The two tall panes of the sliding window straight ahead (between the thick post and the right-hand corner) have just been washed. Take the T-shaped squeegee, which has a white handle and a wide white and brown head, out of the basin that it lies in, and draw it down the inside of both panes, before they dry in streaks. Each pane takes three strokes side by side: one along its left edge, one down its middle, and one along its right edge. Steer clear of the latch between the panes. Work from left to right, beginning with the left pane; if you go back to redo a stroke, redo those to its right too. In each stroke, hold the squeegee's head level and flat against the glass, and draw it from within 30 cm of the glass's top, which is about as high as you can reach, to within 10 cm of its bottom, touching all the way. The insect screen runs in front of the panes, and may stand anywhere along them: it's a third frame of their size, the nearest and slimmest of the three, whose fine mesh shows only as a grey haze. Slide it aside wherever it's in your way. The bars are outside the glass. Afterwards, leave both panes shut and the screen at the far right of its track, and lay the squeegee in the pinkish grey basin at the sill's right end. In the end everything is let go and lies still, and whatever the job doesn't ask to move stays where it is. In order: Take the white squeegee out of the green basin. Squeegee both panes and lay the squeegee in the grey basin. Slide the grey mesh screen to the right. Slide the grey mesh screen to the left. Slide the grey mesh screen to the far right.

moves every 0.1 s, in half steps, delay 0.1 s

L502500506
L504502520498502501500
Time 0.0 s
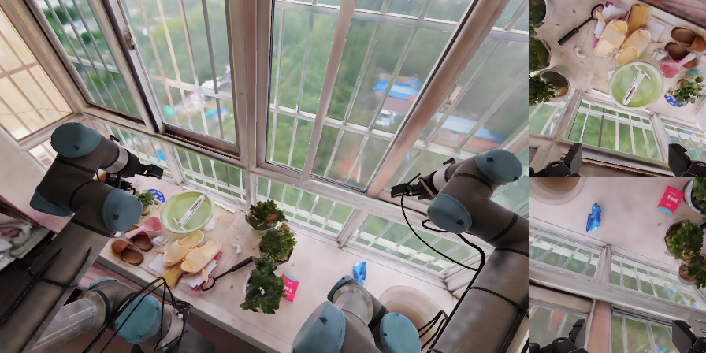C547 R625649364501590544400498505088 L406646378501588548400498506087

L512504542496504501500
L518508572495508504500
L524516604491512505500
L528528636489516506500
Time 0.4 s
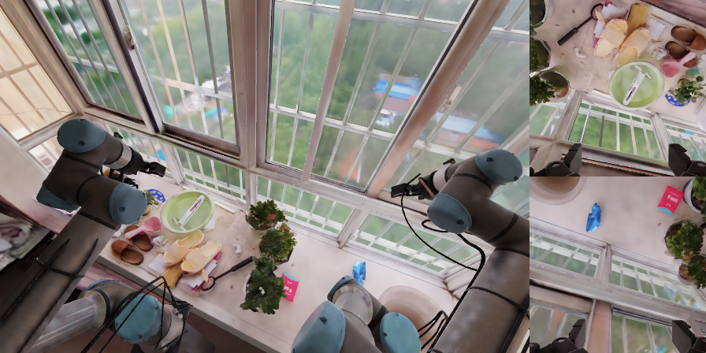C547 R625649364501590544400498505088 L407647384501589546400497508087

L530544667487518506500
L527566695485520507500
L523594720483522506500
L515626740483524506500
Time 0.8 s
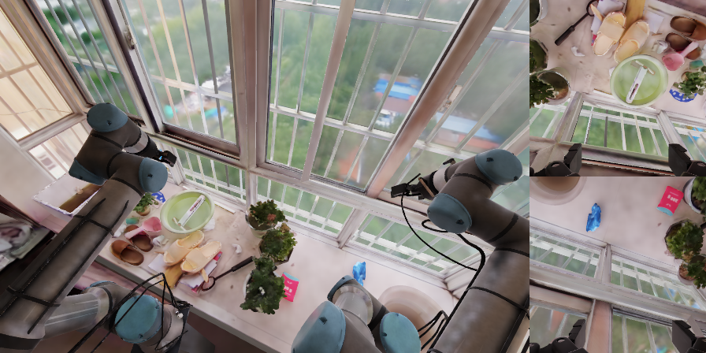C547 R625649364501590544400498505088 L411653405502591541401495516087

L508606687486520503500
L498634697486522503500
L485664703485522501500
L486636661488518502500
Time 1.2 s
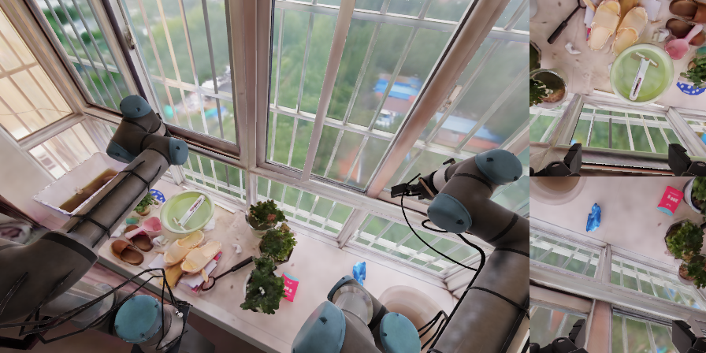C547 R625649364501590544400498505088 L412668430504594534404494526087

L474674675487520500500
L463710681487522500500
L468676644489518499500
L456714652489520497500
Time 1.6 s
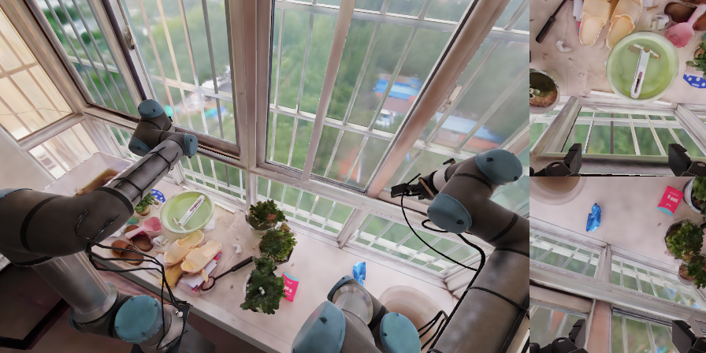C547 R625649364501590544400498505088 L408692453506596528406496535087

L444748647489522497500
L452704615491518497500
L441736613491518497500
L432760601490520495500
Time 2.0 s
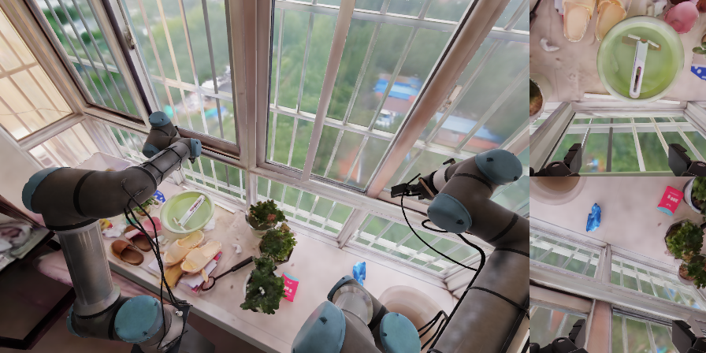C547 R625649364501590544400498505088 L402719468510597523410499543087

L443710576492516496500
L436734568492516494500
L434744554494516494500
L448694539496512495500
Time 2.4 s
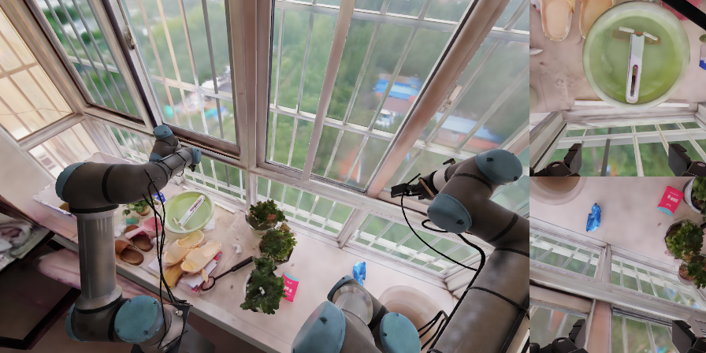C547 R625649364501590544400498505088 L396743477513597519412502548087

L445704531496514495500
L446700520496512495500
L448696513496512495500
L452676508496510495500
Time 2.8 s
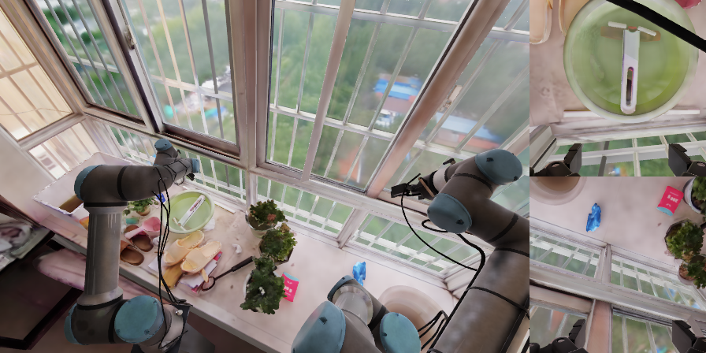C547 R625649364501590544400498505088 L389768480516597517415505553087

L463636502497508497500
L475590500499506498500
L485552499
L494526500
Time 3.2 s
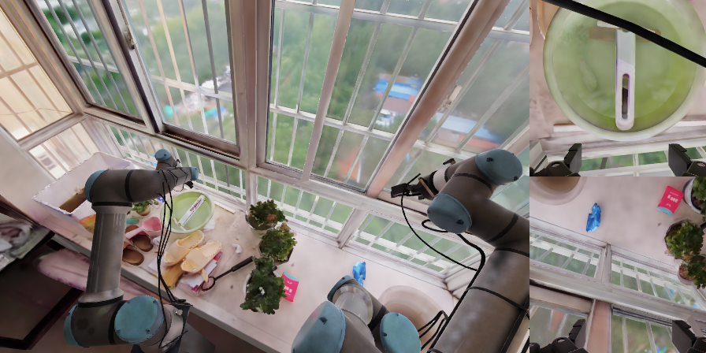C547 R625649364501590544400498505088 L385783480517597515417506555087

L496512501
L498506501
hold
hold
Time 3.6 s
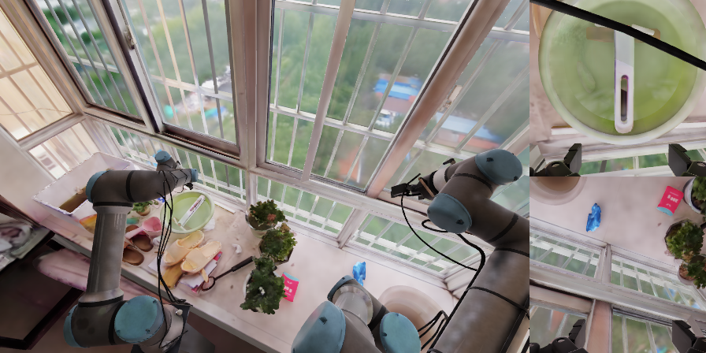C547 R625649364501590544400498505088 L384785480517597515417506556087

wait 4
R492498509502486493500 L499506498
R485498520504474488500 L499512496
R484498522504472488500 L499514496
R480498528505464484500 L497518492
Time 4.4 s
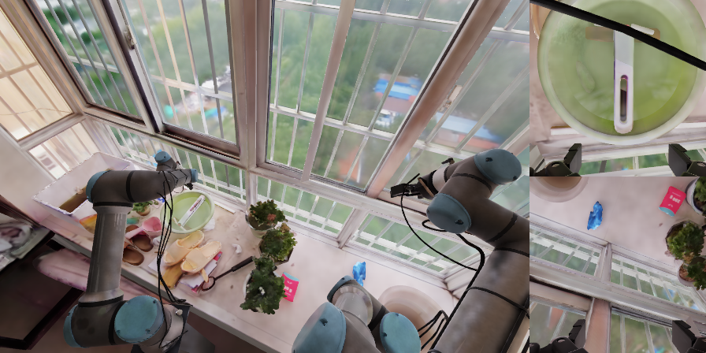C547 R624649365501589545400502497088 L384786480518597516417506556087

R477498531507458483500 L497522491497500499500
R479498526507462483500 L497520491
R476498529507458483500 L497522491
R472498530508456480500 L495522491
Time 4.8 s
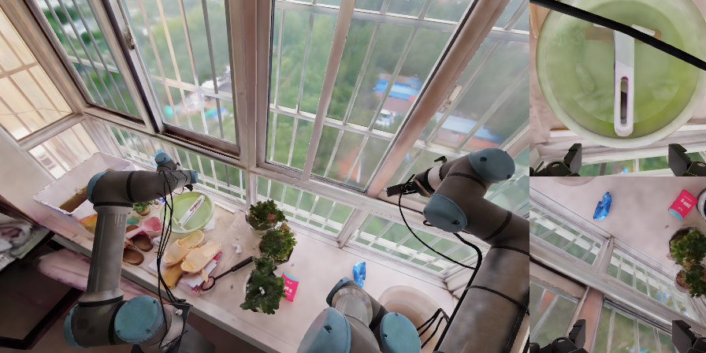C547 R622648368500588548402509483088 L384788479518597515417507556087

R475500527507462483500 L496518493
R473500528509460482500 L496520493
R472500528508456480500 L496522493
R475500525507462483500 L497520492
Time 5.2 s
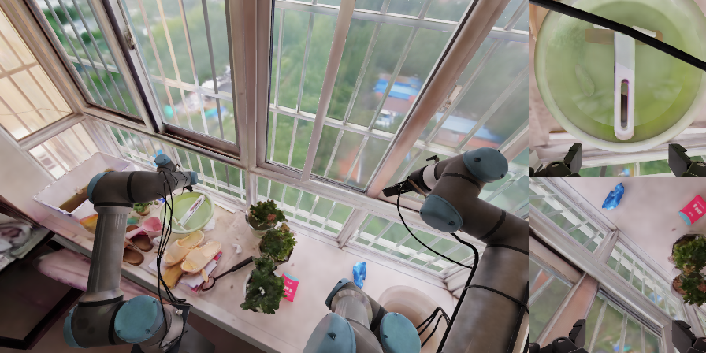C547 R618648372498586551408518465088 L383790479518597515417507556087

R471498527508458480500 L497522491
R469498527508456480500 L497522491
R472498524507462483500 L497520491
R468498525508460480500 L497520491
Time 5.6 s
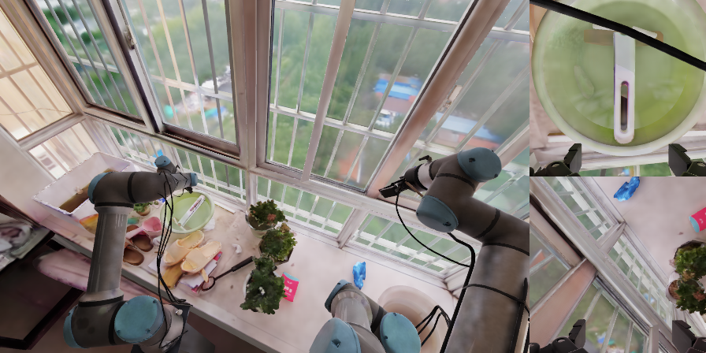C547 R615648375496585553417526451088 L383793478518597515417507556087

R466498526510458480500 L497522491
R470500523509462482500 L497520491
R468498525508460480500 L497522491
R466498526510458480500 L497522491
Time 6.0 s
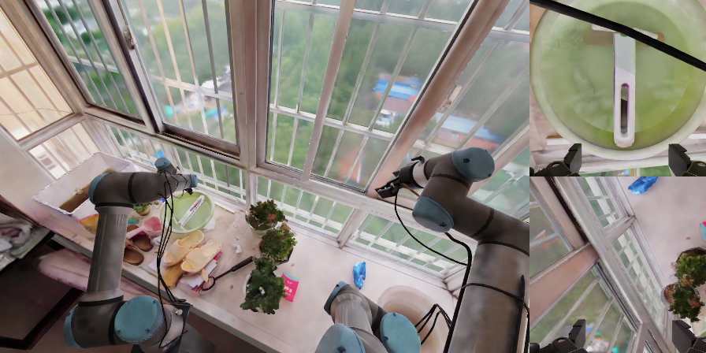C547 R612647377494583555427534441088 L383795477518597515417507556087

R470498523509462482500 L497520491497500499500
R466498524510460480500 L497522491
R463498523510458480500 L497522491
R466500520509464482500 L497520492
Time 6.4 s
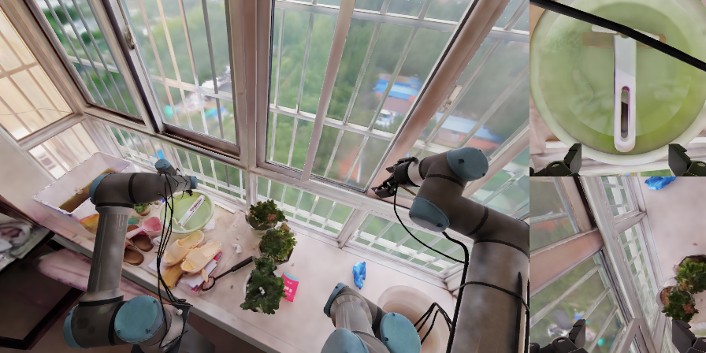C547 R608647380492582557441542431088 L382797476518597514417508556087

R463498521510462480500 L496520493
R463498521510460480500 L496520493
R465498520510462480500 L496518493
R463498521510460480500 L496520493
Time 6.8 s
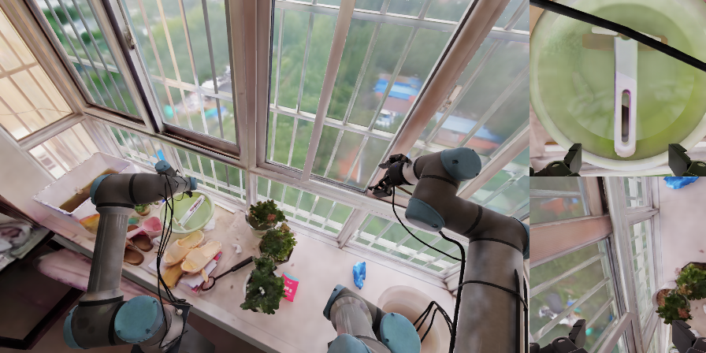C547 R604647382489580559456549425088 L382800476519597514417508556087

R461498522512460479500 L497522491
R464498518510462480500 L497520491
R461498517512462479500 L497522491
R460498518512460479500 L497522491
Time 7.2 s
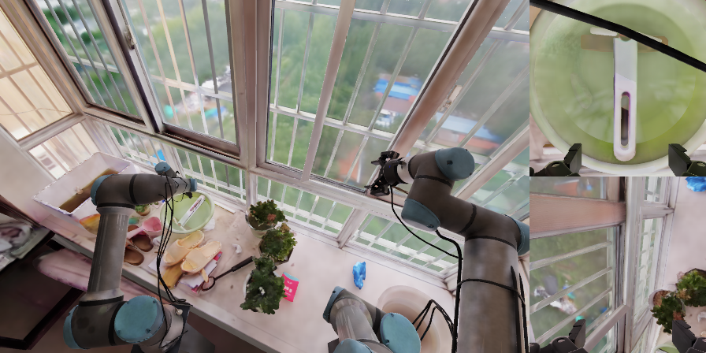C547 R599646385486578561473556422088 L381802475519597514417508556087

R461498517513464481500 L497520491
R459498516512462479500 L497520491
R457498516514460478500 L497522491497500499500
R461498515512464479500 L497520491
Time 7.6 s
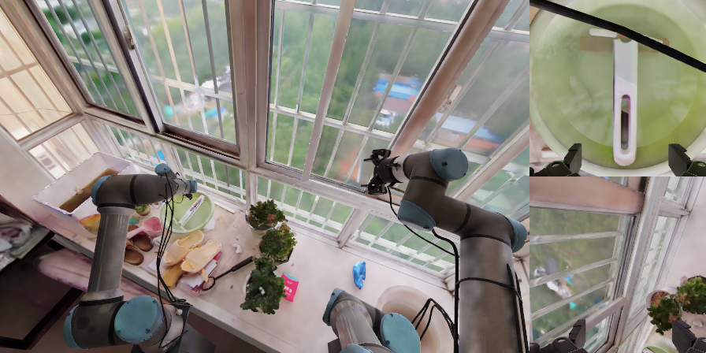C547 R595646386483577562491562422088 L381804474519597514417508556087

R458498514514462478500 L497522491
R456498515514462478500 L496520493
R460498513512464479500 L496520493
R458498512514462478500 L496520493
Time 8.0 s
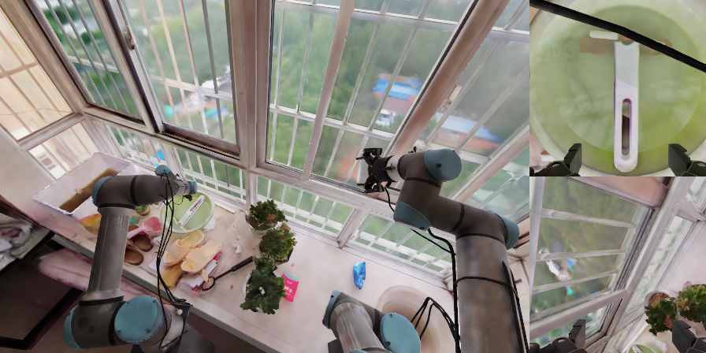C547 R590645388480575564509566425088 L380807473519597513417509556087

R456498513514462478500 L496520493
R458498512515464480500 L497518492
R455498511514462478500 L497520492
R454498509516462478500 L497520492
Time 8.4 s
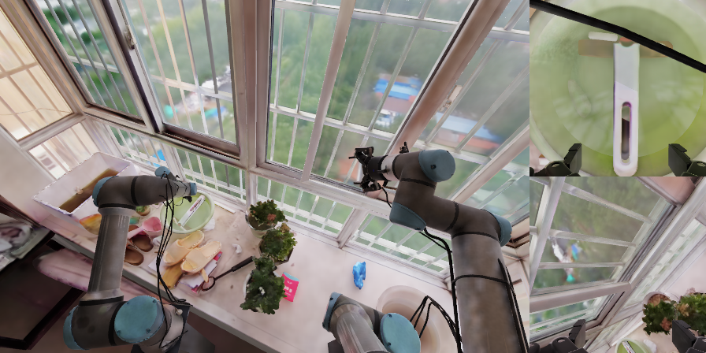C547 R585645389477573565526569432088 L380809472519597513417509556087

R456498508514464478500 L497520491
R454498509516464478500 L497522491
R454498507516462478500 L497522491
R456498506516464480500 L497520491
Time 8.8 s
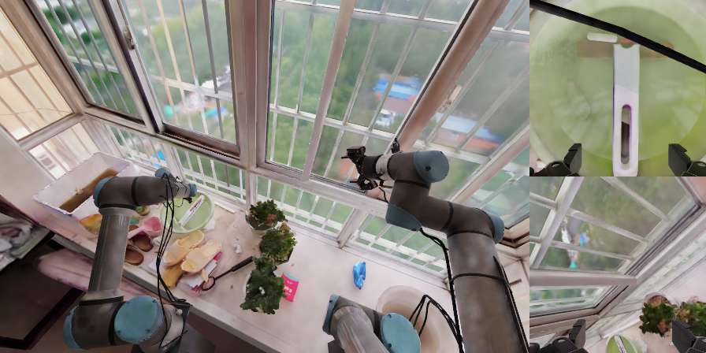C547 R579644390474571566542570442088 L380811472519597513417509556087

R454498507516464480500 L497522491497502499500
R453498505516464480500 L497522491
R455498504516466480500 L497520491
R453498505516464480500 L496520493
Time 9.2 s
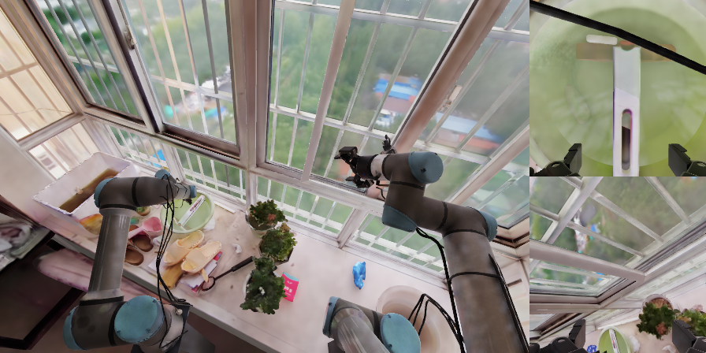C547 R574644391470569566556569454088 L379814471520597512418509556087

R453498503518464477500 L496520493
R453498503518464479500 L496520493
R452498501518464479500 L496520493
R452498501518464479500 L497520492
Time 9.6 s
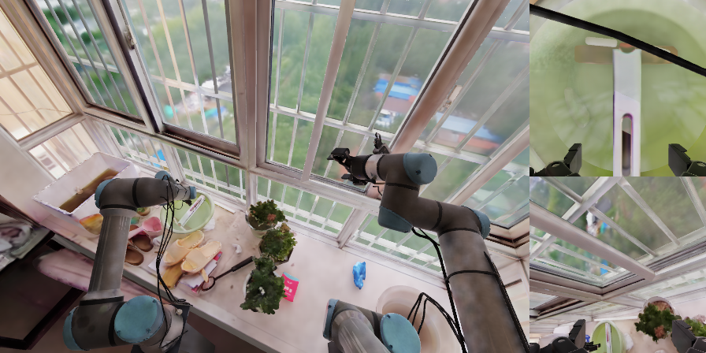C547 R568643391466567567568566468088 L379816470520597512418510556087

R454498501518466479500 L497518492
R451498499518466479500 L497520492
R451498499520466478500 L497520492
R451498497518466479500 L497520492
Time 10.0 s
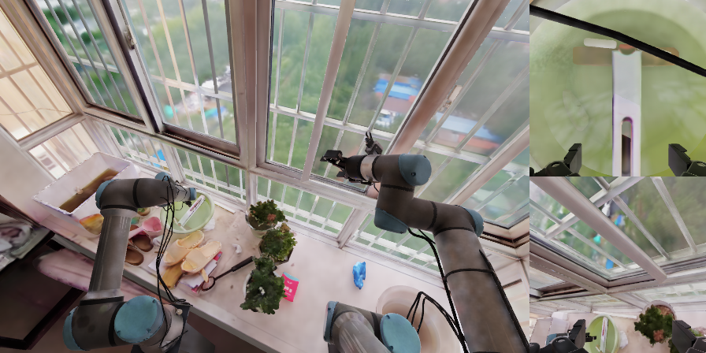C547 R562643391462564567578561486088 L378818469520597512418510556087

R451496497520466478500 L496520493
R450496496520466478500 L496520493
R452498495520466478500 L496520493
R452498495520466478500 L496520493
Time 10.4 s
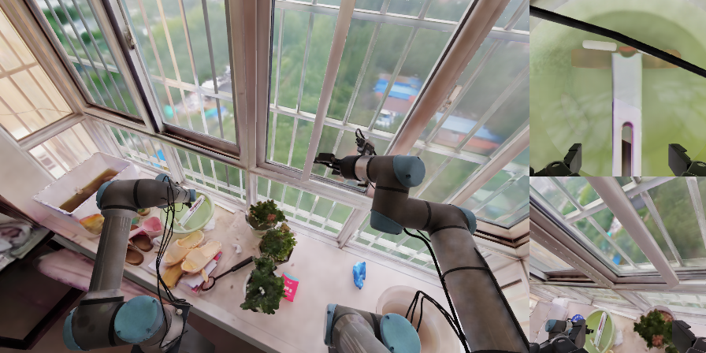C547 R556642391458562566584554502088 L378821468520597512418510556087

R451498493520466478500 L496520493
R451498493521466480500 L497520492498500501500
R451498493521466480500 L497520492
R451498491523466480500 L497520492
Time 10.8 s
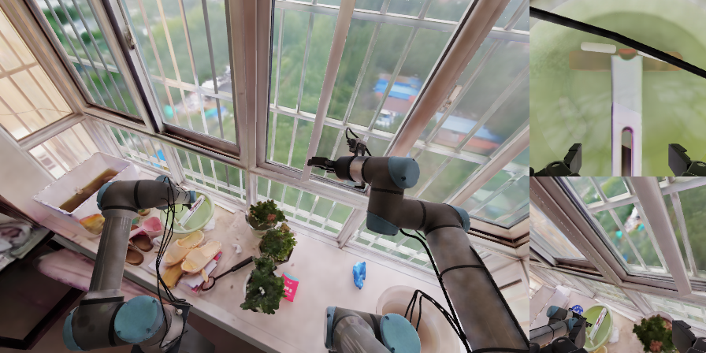C547 R551642390455561566587547516088 L377823467520597512418510556087

R451498491523468480500 L496520493
R450498489523468480500 L496520493
R450498489523468480500 L496518493
R452498489523468480500 L496518493
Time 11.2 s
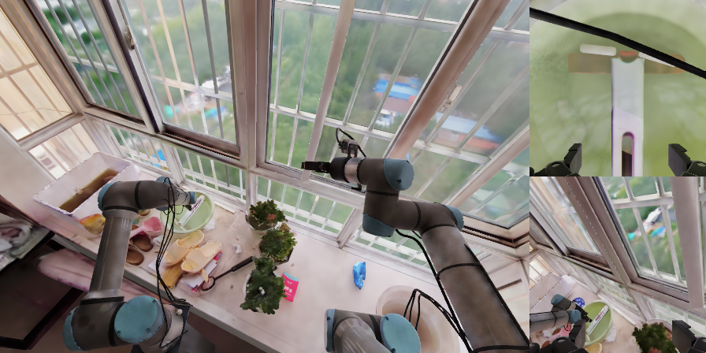C547 R546641389451558565587537532088 L377825467520597511418510556087

R452498489523468482500 L496518493
R454498488521470482500 L496518493
R458498487520472485500 L496518493499500498500
R462498487518474485500 L496516495
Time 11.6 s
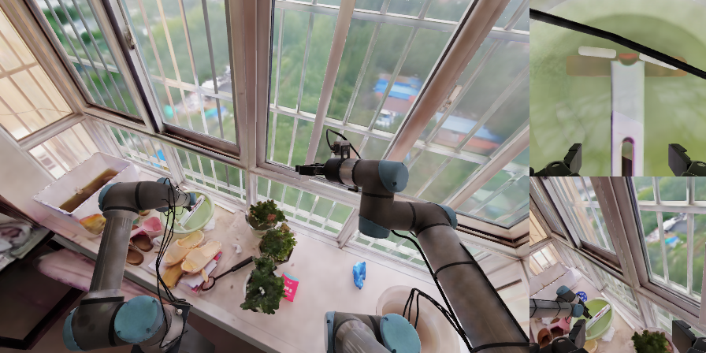C547 R540641388447556564585526546088 L377827466520597511418510556087

R465498489516478486500 L496514495
R469498489515480489500 L497512497
R472500491515482489500 L499512496
R474500492513482489500 L499510496
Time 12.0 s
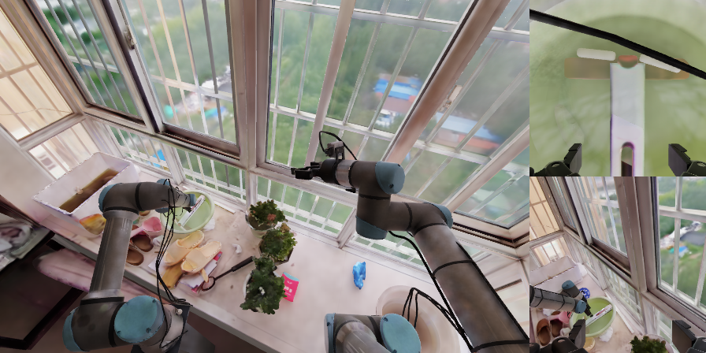C547 R536640386445555563581518556088 L376829465520597511418511556087

R476500491512484492500 L499510496
R478500492512486492500 L499508496
R481500494508488493500 L499508496
R484500495508490493500 L499506498
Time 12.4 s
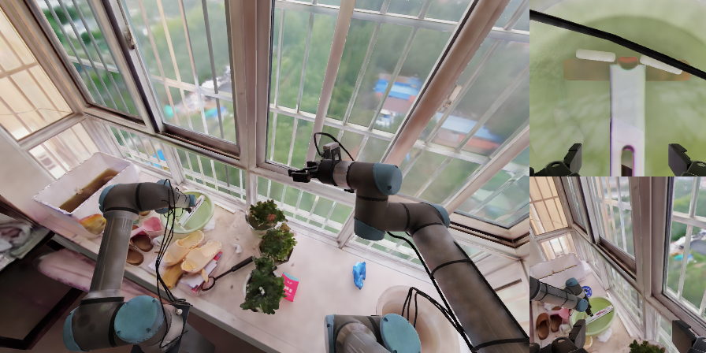C547 R533640385443553562578512562088 L376830465521597511418511556087

R484500495507490496500 L499506498
R485500494507492496500 L499506498
R485500494507492496500 L499506498
R488502496507492496500 L499504498
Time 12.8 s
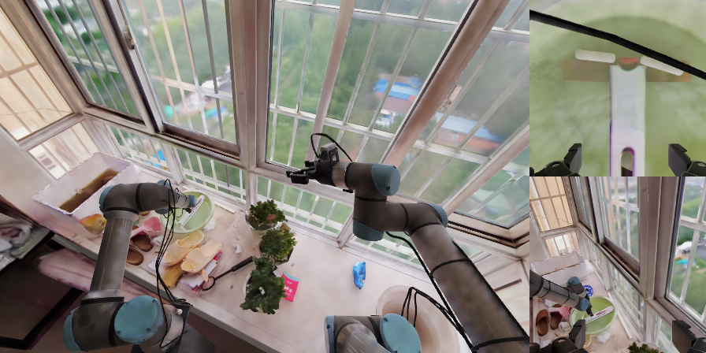C547 R532640385442553562576508564088 L376831465521597511418511556087

R488502496505492496500 L499504498
R491502497505494496500 L499504498
R491502497505494496500 L499504498
R491500497505494496500
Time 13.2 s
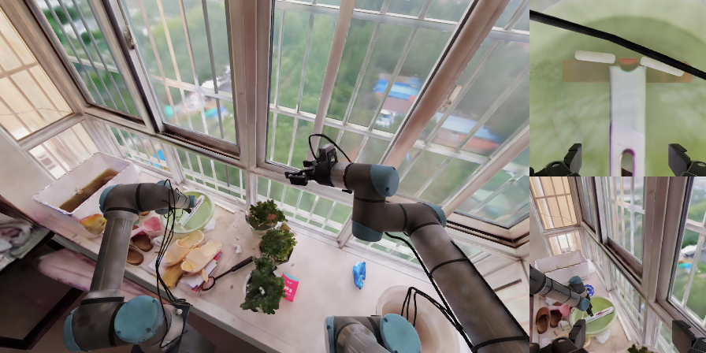C547 R531640384441552561574506567088 L376831464521597511418511556087

R491500497503494497500 L497504499
R491502497503494497500
R491502497503494497500
R491500497503494497500 L500502500
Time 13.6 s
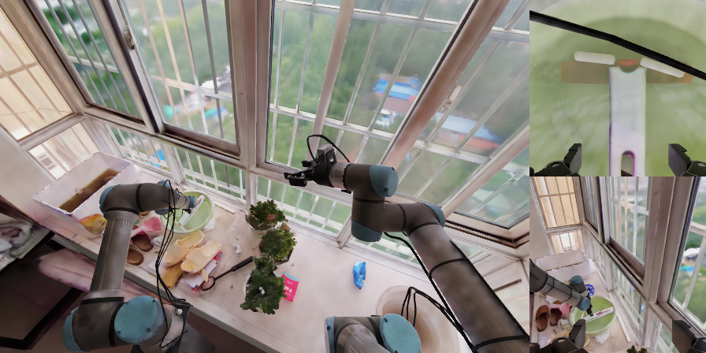C547 R530640384440552561573503568088 L376832464521597511418511556087

R491500497505494496500
R491500497505494496500 L500502500
R491498497506496498500
R493500498
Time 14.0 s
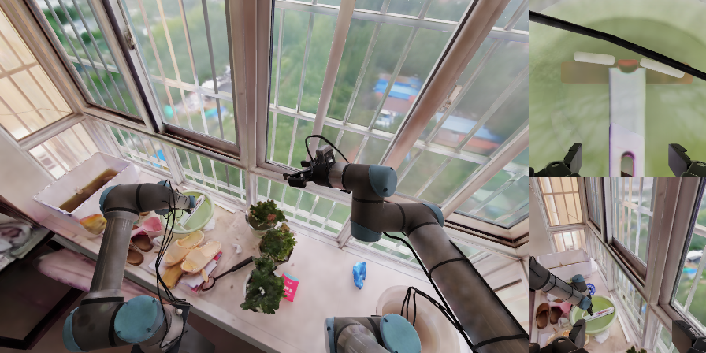C547 R529640384440552561571501570088 L376832464521597511418511556087

R495500497
hold
hold
hold
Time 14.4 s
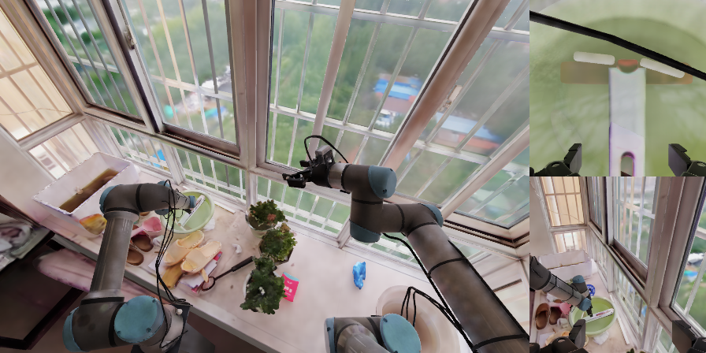C547 R528640383439551561571500570088 L376832464521597511418511556087

hold
L500512500
L502524499
L503536501
L503542501501500497500
L504544501
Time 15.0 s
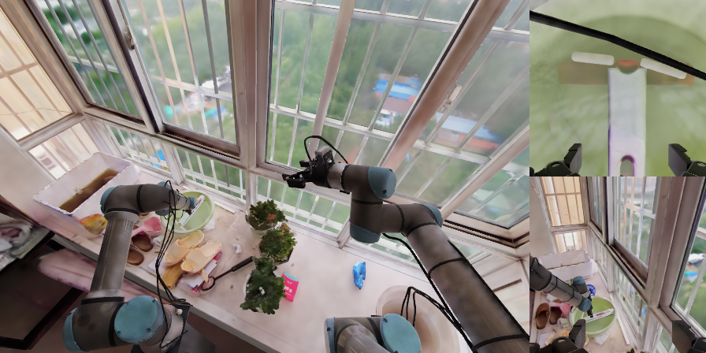C547 R528640383439551561571500571088 L376835464521597511418511556087

L504540501
L503538501
L503534501
L503532501502500499500
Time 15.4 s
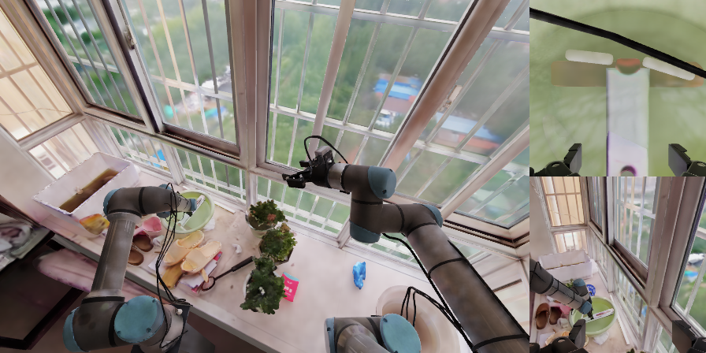C547 R528640383439551561571500571088 L376840464522597511418512556087

L501530502
L503528501
L502526499
L502524499502500499500
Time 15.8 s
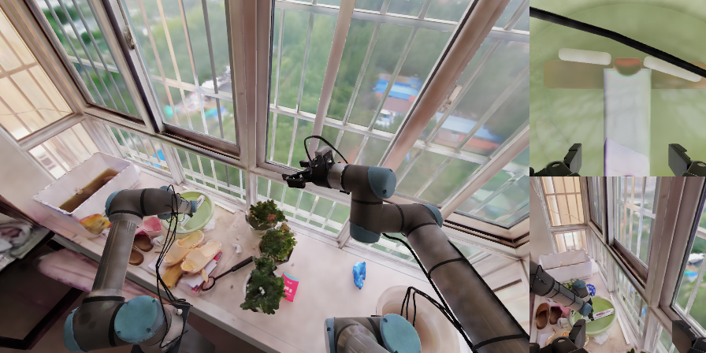C547 R528640383439551561571500571088 L376844465522597512418511556087

L502522499
L503520501
L501516502
L501516502
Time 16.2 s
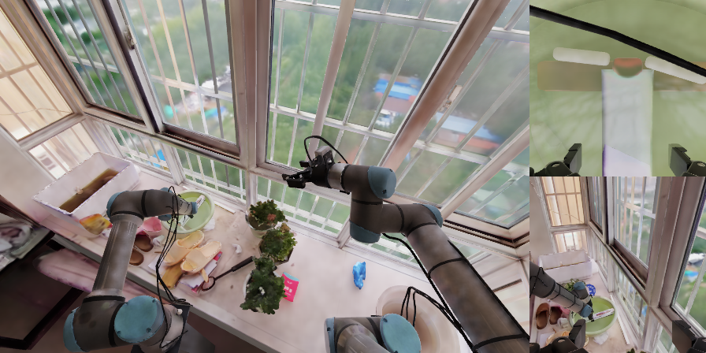C547 R528640383439551561571500571088 L377846465522597513418511556087

L501514502501500497500
L500510500
L500510500
L500508500
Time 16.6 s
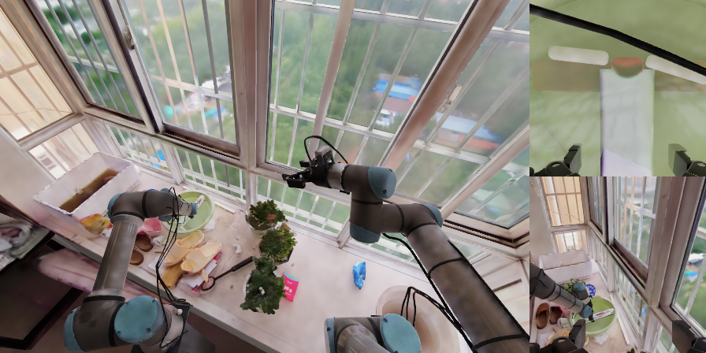C547 R528640383439551561571500571088 L377848465523597513418512556087

L500508500
L500508500
L500508500
L500508500
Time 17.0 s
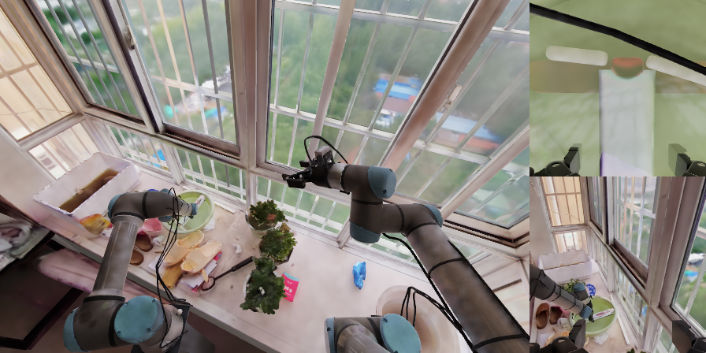C547 R528640383439551561571500571088 L377849465523596513418512556087

L500508500
L500508500
L500508500
L503508501
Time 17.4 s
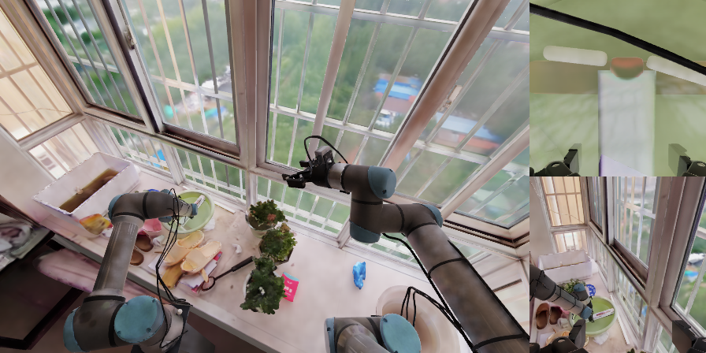C547 R528640383439551561571500571088 L377850465523596513418512556087

L503508501
L503508501
L503506501
L502504499500500500460
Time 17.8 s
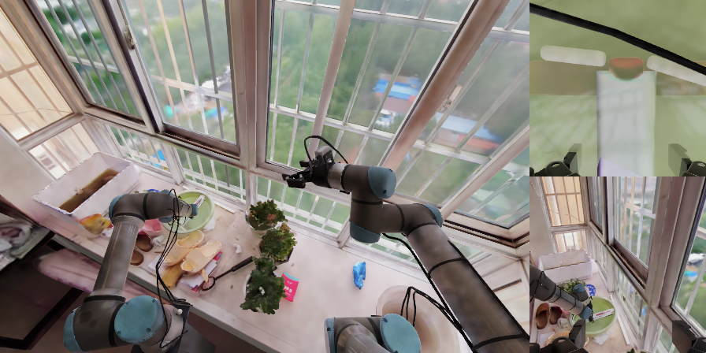C547 R528640383439551561571500571088 L377851465523596513418512556087

L502502499500500500460
L502502499500500500460
hold
L502500499500500500460
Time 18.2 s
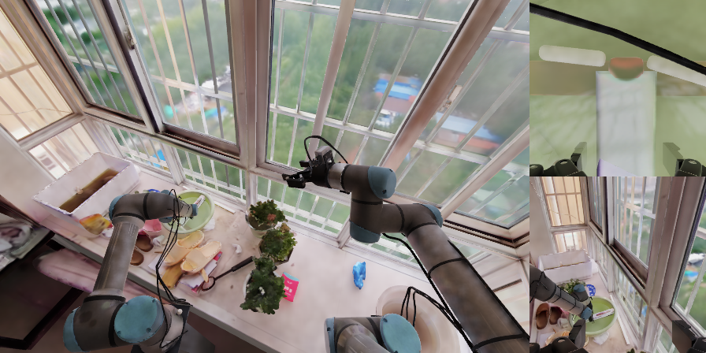C547 R528640383439551561571500571088 L377851465523596513418512556058

L502500499500500500460
L500500500500500500460
L500500500500500500460
L500500500500500500460
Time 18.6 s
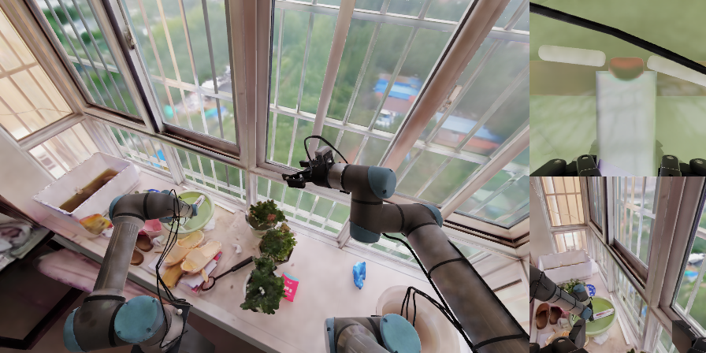C547 R528640383439551561571500571088 L377851465523596513418512556052

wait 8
L500488500
L500476500
L500448500
L499420503
L499382504
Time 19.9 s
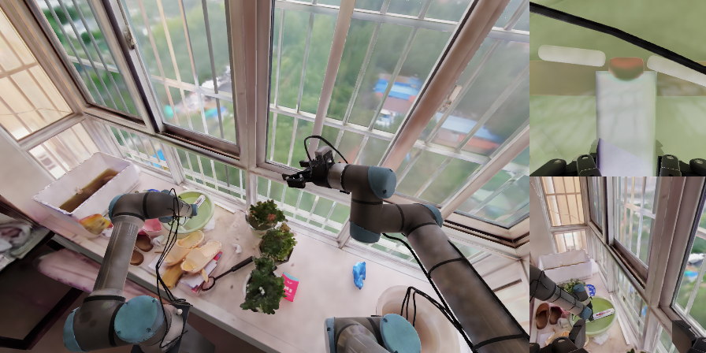C547 R528640383439551561571500571088 L377848464523596513418512556052

L499352504
L503328501
L504316501501502502490
L504356499
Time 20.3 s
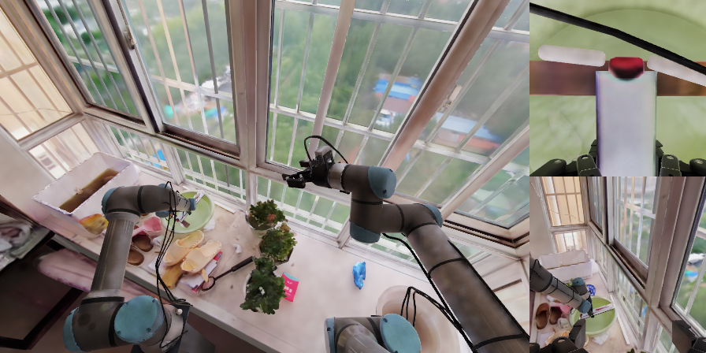C547 R528640383439551561571500571088 L377831465523596513418512556052

L513356494501506502490
L520356489501510504490
L535346484502514506490
L547338478502520506490
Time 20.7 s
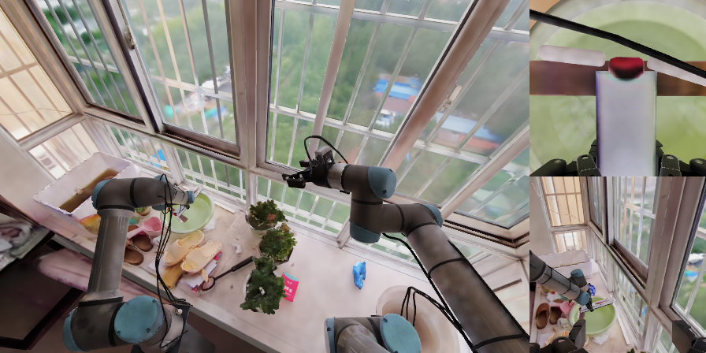C547 R528640383439551561571500571088 L379813464522597513420511559052

L564338470501526508490
L578340461501530510490
L592346454502536512490
L574384463501528510490
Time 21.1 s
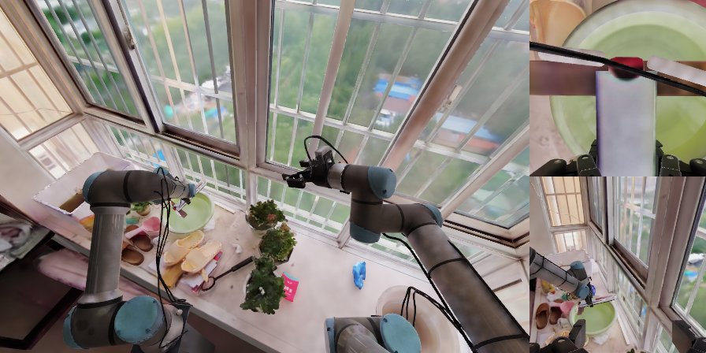C547 R528640383439551561571500571088 L387794460520597511426508567052

L582388460502532512490
L589386456502534512490
L600376452503538514490
L609368447503542514490
